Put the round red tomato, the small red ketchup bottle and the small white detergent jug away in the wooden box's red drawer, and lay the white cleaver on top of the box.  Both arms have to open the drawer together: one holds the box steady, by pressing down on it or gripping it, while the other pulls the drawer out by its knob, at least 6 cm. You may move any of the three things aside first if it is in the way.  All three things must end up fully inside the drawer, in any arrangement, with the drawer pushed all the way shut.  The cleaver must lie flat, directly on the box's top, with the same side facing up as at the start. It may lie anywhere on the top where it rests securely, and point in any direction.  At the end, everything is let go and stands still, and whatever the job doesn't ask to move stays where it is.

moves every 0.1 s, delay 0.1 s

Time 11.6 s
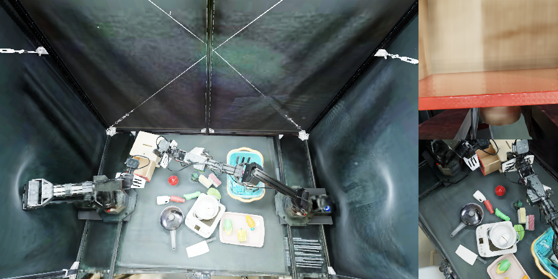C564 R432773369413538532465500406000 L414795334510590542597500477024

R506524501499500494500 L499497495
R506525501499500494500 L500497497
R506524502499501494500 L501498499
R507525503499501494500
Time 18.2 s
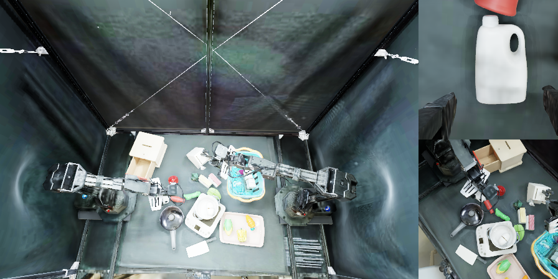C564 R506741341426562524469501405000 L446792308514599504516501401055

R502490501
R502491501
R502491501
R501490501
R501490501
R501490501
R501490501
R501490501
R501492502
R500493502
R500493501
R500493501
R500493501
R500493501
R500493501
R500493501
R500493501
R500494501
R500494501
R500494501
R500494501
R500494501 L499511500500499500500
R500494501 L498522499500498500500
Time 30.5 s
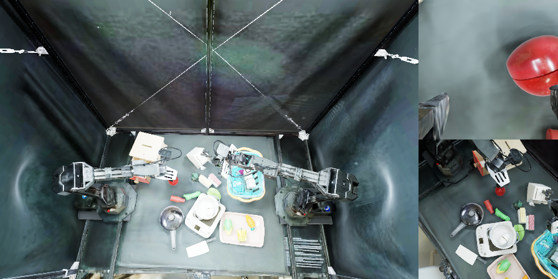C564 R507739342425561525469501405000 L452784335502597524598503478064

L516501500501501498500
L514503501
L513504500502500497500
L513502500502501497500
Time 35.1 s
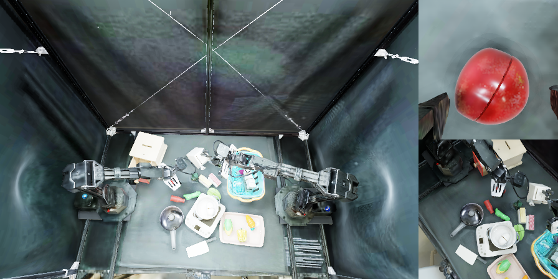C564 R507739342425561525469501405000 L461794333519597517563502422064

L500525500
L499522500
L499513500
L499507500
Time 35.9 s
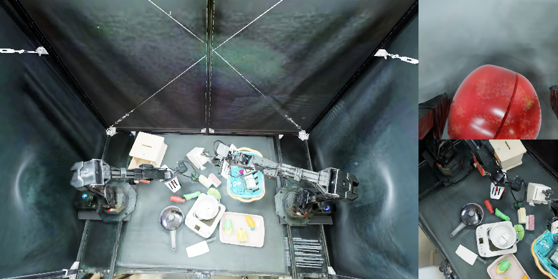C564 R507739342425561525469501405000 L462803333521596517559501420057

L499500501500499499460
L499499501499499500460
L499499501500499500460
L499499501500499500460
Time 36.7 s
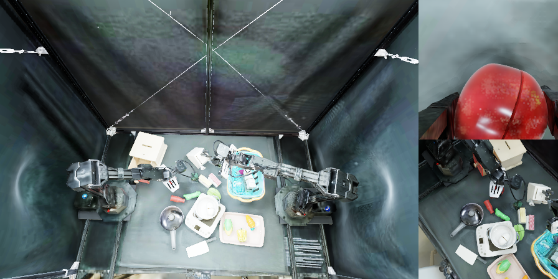C564 R507739342425561525469501405000 L459799333518597516560502420049

L481464510500488497490
L477466510500487498490
L473468510500487498490
L471469510500487499490
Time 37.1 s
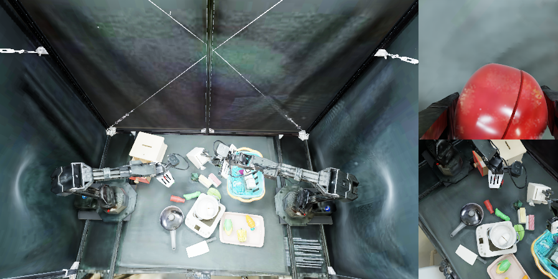C564 R507739342425561525469501405000 L452787335517597519570502429049

L467471510500485499490
L465473510500484499490
L463477511500483500490
L462480511499483500490
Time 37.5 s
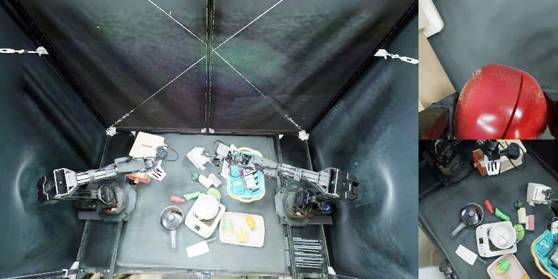C564 R507739342425561525469501405000 L440777340514596522583501444049

L472487508499488500490
L473490507500488500490
L472493506500488500490
L477495506500490500490
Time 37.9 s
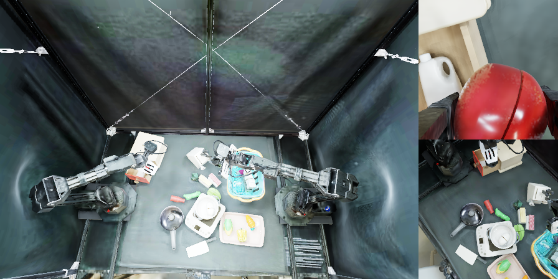C564 R507739342425561525469501405000 L431773342510597524590501456049

L479496507500491500490
L481497505500492500490
L481497505500492500490
L487498503499494500490
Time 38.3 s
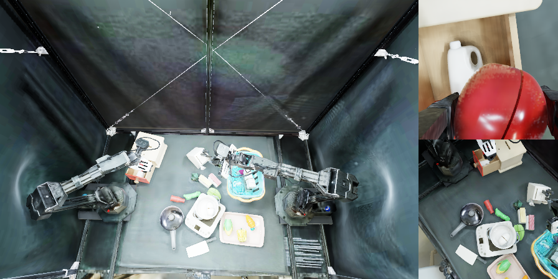C564 R507739342425561525469501405000 L423771345507597525595501468049

L489499503499496500490
L490499502499496500490
L490499502500496500490
L491499502500497500490
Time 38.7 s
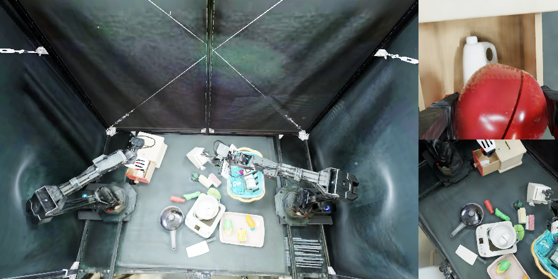C564 R507739342425561525469501405000 L420770346506597525596501473049

L491500502500497500490
L491499503500497500490
L493500502
L496500501
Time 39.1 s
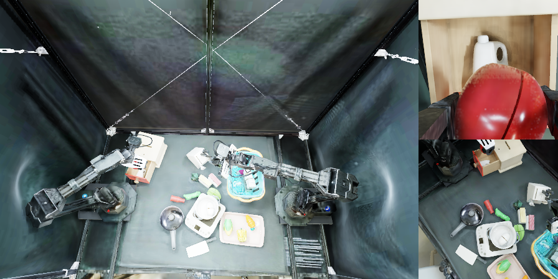C564 R507739342425561525469501405000 L417770346505597525597501476049

hold
hold
hold
hold
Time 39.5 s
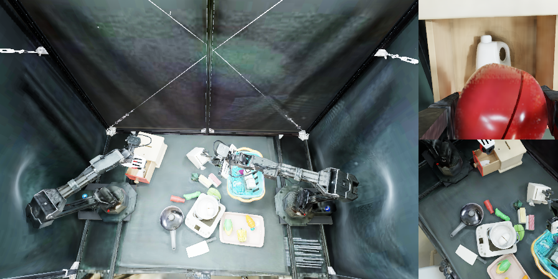C564 R507739342425561525469501405000 L417770346505597525597501477049

hold
L500510501502499499490
L500519503505500499490
L501524505508500498490
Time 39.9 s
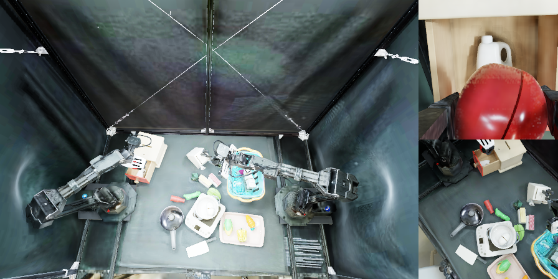C564 R507739342425561525469501405000 L416772347505596526597501477049

L502525506509501498490
L504528507506501498490
L504532509503501499490
L503531510
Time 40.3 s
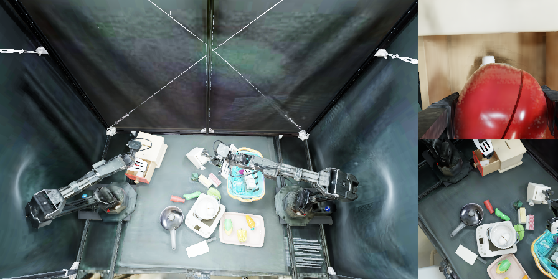C564 R507739342425561525469501405000 L417781349508594534597501476049

L502528512
L502522512
L502519512
L501512507
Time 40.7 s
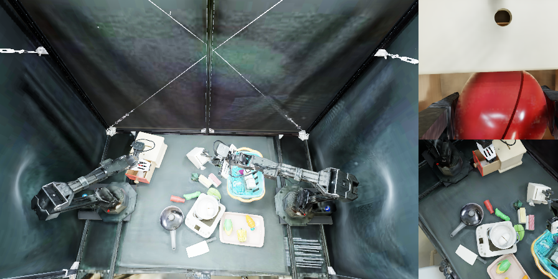C564 R507739342425561525469501405000 L418791353508594534597500476049

L500507504
L500503501500500500514
L500502501500500500505
hold
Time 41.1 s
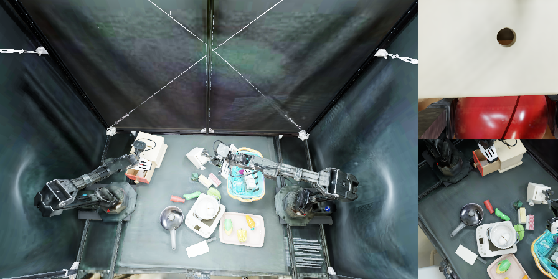C564 R507739342425561525469501405000 L418793354508594534597500477053

hold
hold
hold
hold
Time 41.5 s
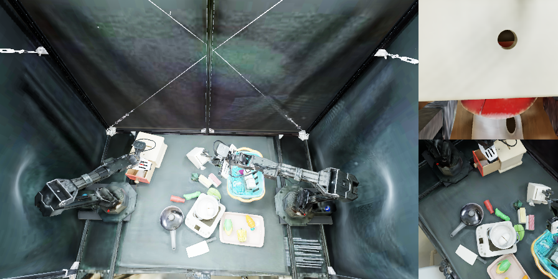C564 R507739342425561525469501405000 L418793354508594534597500477054

L499488496
L498476493
L499464490
L502457490
L509460488501504499500
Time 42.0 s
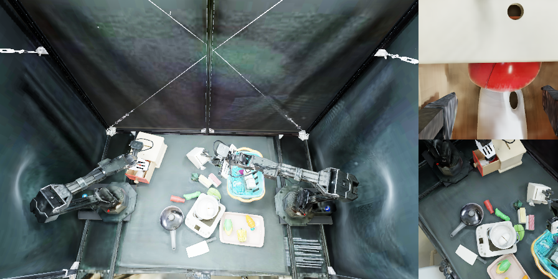C564 R507739342425561525469501405000 L416786351506594533598501478053

L513467486501507499500
L519478485500514500500
L523484484500519500500
L526490484500521500500
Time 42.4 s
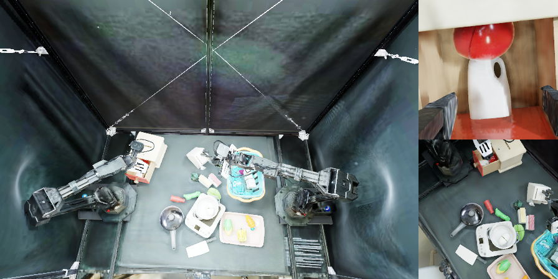C564 R507739342425561525469501405000 L419778346508594532594503467053

L529493483500522500500
L531495482499522500500
L532496482499523500500
L532496482499523500500
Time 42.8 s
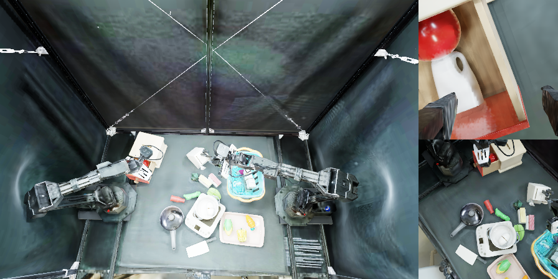C564 R507739342425561525469501405000 L427777339514595527582504443053

L531497481499523500500
L532498480499523499490
L532499480499522499490
L534500479499522500494
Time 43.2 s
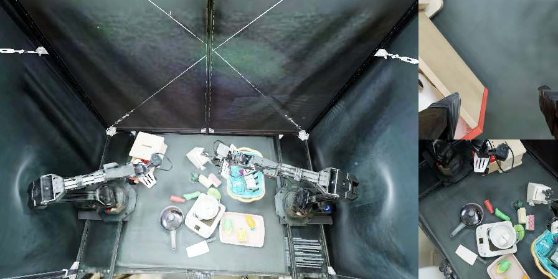C564 R507739342425561525469501405000 L436778332519596521563504422047

L534501478499523500500
L536502476499523499500
L536504476499523499500
L537504475499523499500
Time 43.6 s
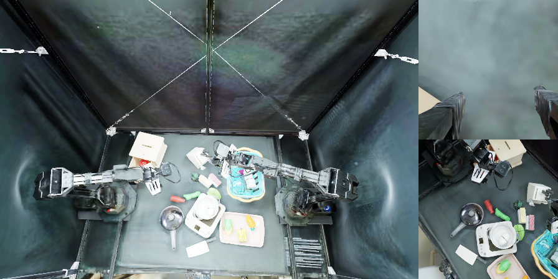C564 R507739342425561525469501405000 L446781325521597513539504408044

L537506474499522499500
L536506475498522499500
L534506476498521500500
L526502483499514499500
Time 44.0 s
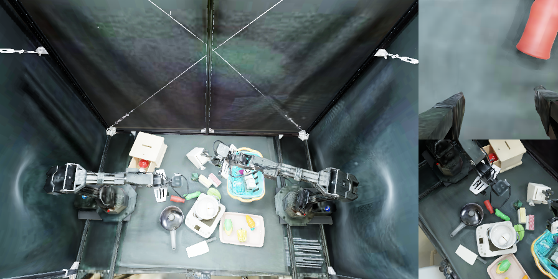C564 R507739342425561525469501405000 L456786317522597506512503401044

L522501485499513499500
L521501486498514498500
L520500487498514498500
L516502489499511498500
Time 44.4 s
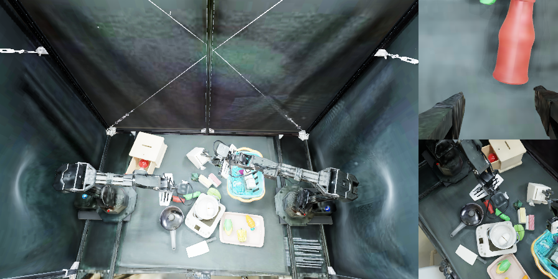C564 R507739342425561525469501405000 L461789312520598501494502400044

L513503491499509498500
L511502493499507498500
L511501494499506498500
L510500494499505498500
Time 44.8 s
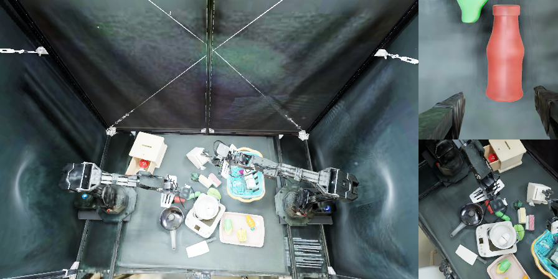C564 R507739342425561525469501405000 L463792311519598498483501401044

L510501494499505498500
L511501494499505497500
L509498495499504497500
L508495495499502497500
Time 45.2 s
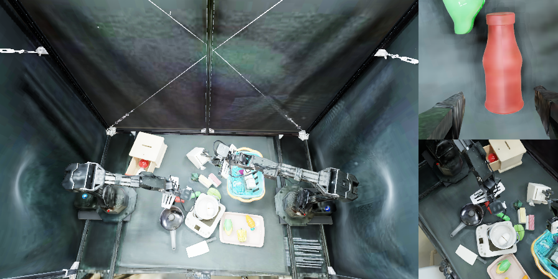C564 R507739342425561525469501405000 L464794310519598496478500402044

L506494496
L507494497
L506494497
L506494497
L506494497
L506494497
L507493497
L505494497
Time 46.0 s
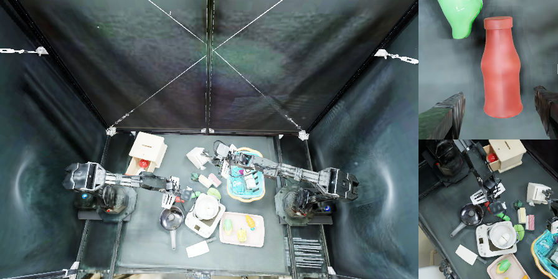C564 R507739342425561525469501405000 L465794310519598496477500403044

L505494497
L505495497
L505495497
L505495498
L505495497
L505494497
L504495498
L504495498
L505495497
L504495497
L504495498
L504495498
L505494497
L504495497
L504495497
L504506497500499499500
L504516498500496499500
L502523498500497499500
L498525498
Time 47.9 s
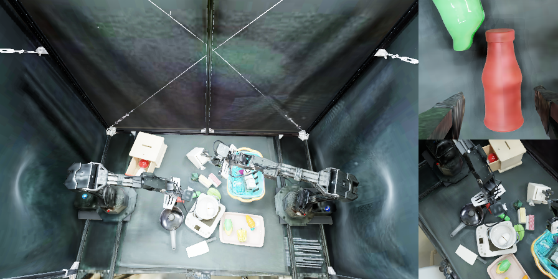C564 R507739342425561525469501405000 L467797309521598496479500402044

L497523497
L497522497
L497515497
L497509497
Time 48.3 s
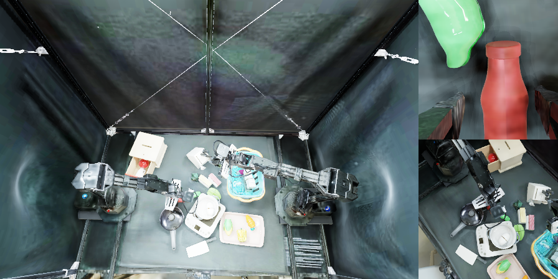C564 R507739342425561525469501405000 L467804309522597496480501402044

L496505497
L496503497
L496502498500500501460
L495502498500500501460
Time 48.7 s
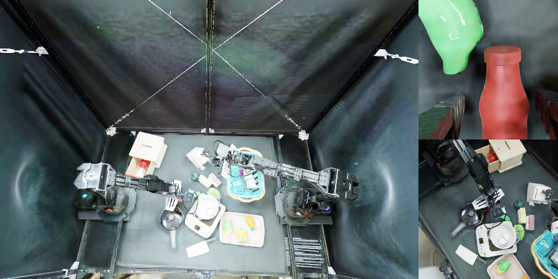C564 R507739342425561525469501405000 L468805309522597496480501402037

L496502498500500501471
L495502498500500501474
L495502498500500501474
L495502498500500501474
L495487498
L495471498
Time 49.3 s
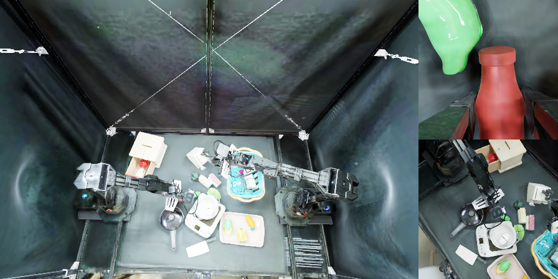C564 R507739342425561525469501405000 L467805309522598496479501402027

L494458501
L495453504
L487460511
L480466518
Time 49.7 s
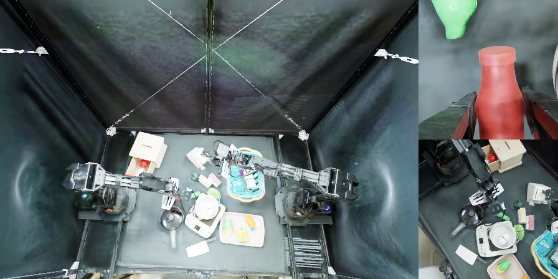C564 R507739342425561525469501405000 L464793309520598496479500402027

L475472522
L469477522499499499490
L477486515
L475488514
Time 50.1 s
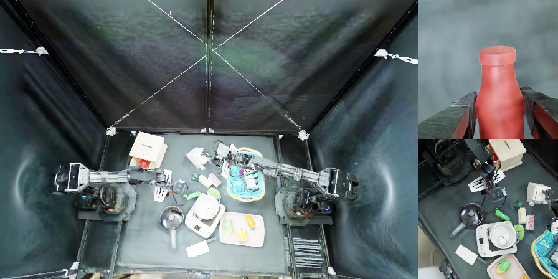C564 R507739342425561525469501405000 L456784316522598496479501402027

L471487516
L469486520499500500490
L469487520
L470490517
